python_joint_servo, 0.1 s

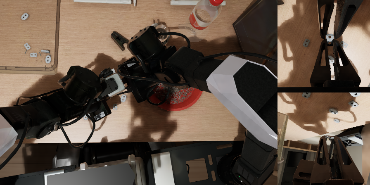R joints 36 113 -57 9 34 105, 243 -38 83, -13 66 -74, -92 -36 -16, 11. L joints -52 114 -50 -15 -3 19, 236 -17 81, 20 -56 -80, -94 -34 0, 8. Camera 149 -19 850, 10 -9 -99, -14 -99 8
right.servo_j([0.632, 1.969, -0.989, 0.149, 0.593, 1.840])
right.gripper.move(0.011)
left.servo_j([-0.915, 1.993, -0.876, -0.256, -0.051, 0.336])
left.gripper.move(0.008)

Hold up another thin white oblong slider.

right.servo_j([0.632, 1.971, -0.984, 0.147, 0.597, 1.843])
right.gripper.move(0.007)
left.servo_j([-0.915, 1.992, -0.880, -0.255, -0.052, 0.336])
left.gripper.move(0.003)
